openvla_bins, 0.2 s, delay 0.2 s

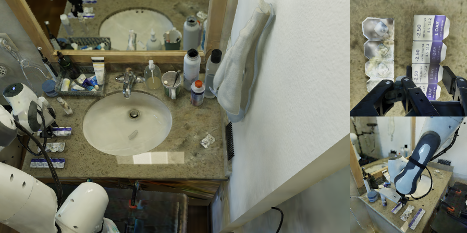R -542 65 1270, 3 46 89, -1 -89 47, 45. Camera 1186, -1 -46 -89

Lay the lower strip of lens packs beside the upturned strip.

128 128 128 129 129 127 15
